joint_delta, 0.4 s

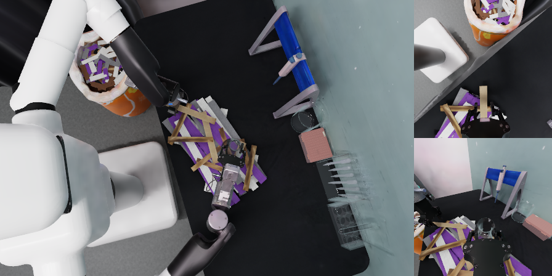R joints 22 29 -39 -95 28 16 24, 470 40 161, 47 84 -26, 87 -49 0, 39. L joints -100 58 128 -116 61 -49 -40, 315 251 67, 7 6 -100, 59 80 9, 38. Camera 347 -67 1154, 4 16 -99, 97 -24 0

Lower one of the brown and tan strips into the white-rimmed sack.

R502503504489504509498461 L526491507514533518518501
